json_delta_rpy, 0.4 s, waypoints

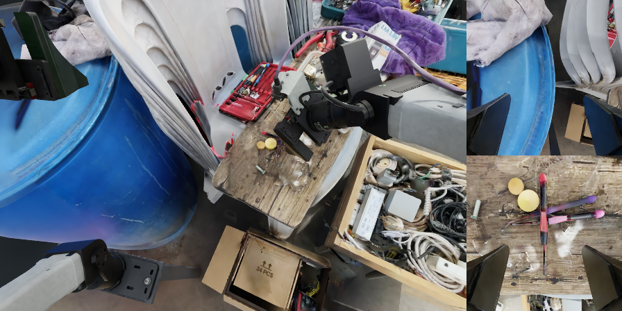R 367 -41 69, 26 58 -78, 93 -36 4, 86. L 276 364 305, 82 1 -57, 1 -100 0, 87. Camera 62 0 558, 42 18 -89, 20 -97 -10

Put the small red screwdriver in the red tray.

{"right": {"position": {"x": 8.6, "y": 16.9, "z": 0.6}, "rotation": {"roll": 1.7, "pitch": -1.4, "yaw": 2.6}, "grip": 1.00}, "left": {"position": {"x": 0.1, "y": -0.1, "z": 0.3}, "rotation": {"roll": 0.0, "pitch": -0.1, "yaw": 0.0}}}
